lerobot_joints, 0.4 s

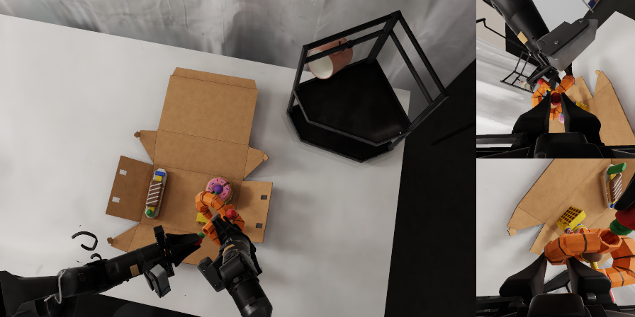R joints 45 75 -49 -16 46 -89, 250 -133 139, 42 9 -90, 57 75 34, 36. L joints -61 86 -25 -4 -50 61, 210 -40 182, 54 -82 -17, -50 -16 -85, 21. Camera 122 -165 1272, 27 6 -96, 21 -98 0
{"right_j1.pos": 44.7, "right_j2.pos": 74.9, "right_j3.pos": -49.3, "right_j4.pos": -16.3, "right_j5.pos": 46.2, "right_j6.pos": -89.0, "right_grip.pos": 36, "left_j1.pos": -61.3, "left_j2.pos": 86.0, "left_j3.pos": -24.6, "left_j4.pos": -3.8, "left_j5.pos": -50.0, "left_j6.pos": 61.1, "left_grip.pos": 21}

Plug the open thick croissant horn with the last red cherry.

{"right_j1.pos": 44.7, "right_j2.pos": 74.9, "right_j3.pos": -49.3, "right_j4.pos": -16.3, "right_j5.pos": 46.2, "right_j6.pos": -89.0, "right_grip.pos": 0, "left_j1.pos": -60.7, "left_j2.pos": 88.0, "left_j3.pos": -25.6, "left_j4.pos": -2.5, "left_j5.pos": -51.6, "left_j6.pos": 60.0, "left_grip.pos": 0}
